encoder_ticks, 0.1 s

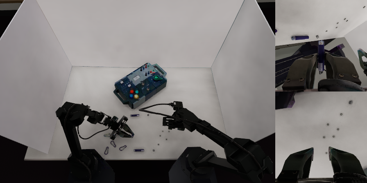R joints 30 -22 54 -2 57 39, 177 -193 156, 1 -1 -100, 15 99 0, 29. L joints -15 20 52 -73 65 12, 162 53 98, -36 -80 -48, 66 -58 48, 12. Camera -127 5 1078, 51 0 -86, -3 -100 -2
2385,1797,2658,2029,2701,2493,29,1882,2276,2644,1218,2786,2189,12

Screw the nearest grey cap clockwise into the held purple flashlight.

2250,1778,2681,2035,2697,2246,30,1892,2259,2616,1286,2763,2256,0
